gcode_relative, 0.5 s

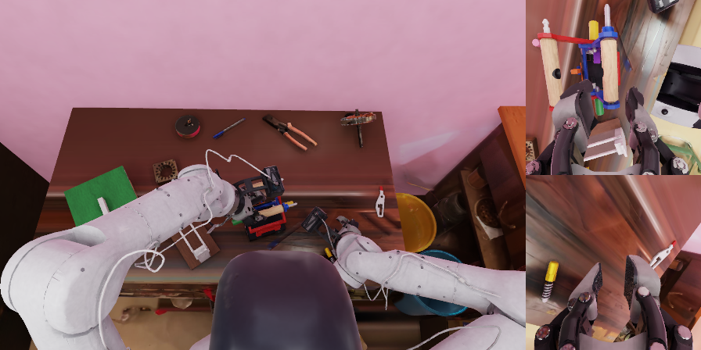R 411 -232 96, 60 -4 -80, 62 -60 50, 24. L 414 9 232, 18 -50 -85, -96 -29 -3, 34. Camera 78 14 1111, 45 -2 -90, -1 -100 1

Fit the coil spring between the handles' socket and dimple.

T1 G91 G1 X-43.1 Y-4.3 Z-19.9 A6.8 B13.9 C-11.6 S25.0
T2 G91 G1 X0.0 Y0.0 Z0.0 A0.0 B0.0 C0.0 S34.6
